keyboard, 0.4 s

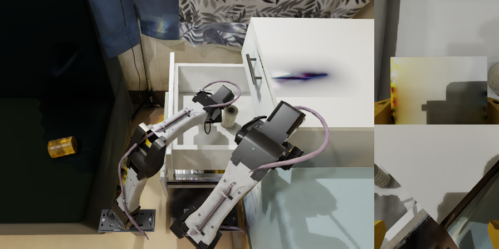R 256 536 296, 48 74 47, 71 -1 -70, 93. L 90 751 538, -3 84 54, 100 -1 7, 75. Camera 1164, 2 84 55, 100 -2 0

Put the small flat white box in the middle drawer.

R> d1 w1 L> a10 f65 w15 k6 e1 x5
